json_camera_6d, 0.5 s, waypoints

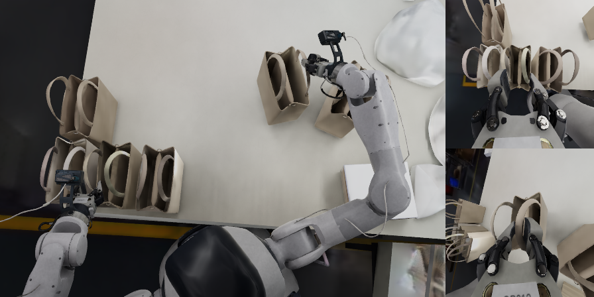R 273 -286 1219, -52 -44 74, 85 -16 50, 16. L -385 104 1087, 1 -57 82, 100 1 -1, 41. Camera 1510, 0 -22 -97
{"right": {"position": [0.273, -0.286, 1.219], "rotation": [0.103, -0.885, -0.454, 0.850, -0.159, 0.502], "gripper": 0.016}, "left": {"position": [-0.385, 0.104, 1.087], "rotation": [0.006, -0.819, -0.574, 1.000, 0.011, -0.006], "gripper": 0.041}}

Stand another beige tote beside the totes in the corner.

{"right": {"position": [0.070, -0.303, 1.230], "rotation": [0.118, -0.886, -0.449, 0.868, -0.128, 0.481], "gripper": 0.000}, "left": {"position": [-0.384, 0.104, 1.088], "rotation": [0.005, -0.819, -0.573, 1.000, 0.011, -0.007], "gripper": 0.041}}
